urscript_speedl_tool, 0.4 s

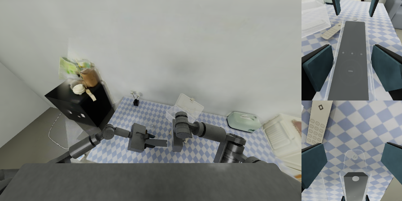R 144 650 244, 5 100 -2, -11 -1 -99, 81. L 7 662 256, 84 53 -4, -4 -2 -100, 54. Base. Camera 764, 0 73 68, 100 1 0

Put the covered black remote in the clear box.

speedl(in_tool([-0.122, -0.002, 0.013, 0.00, 0.00, 0.00]), a=5) # right
rq_move(2) # right
speedl(in_tool([0.008, 0.000, 0.006, 0.03, -0.20, 0.02]), a=5) # left
rq_move(118) # left
set_base([0.000, 0.000, 0.000])
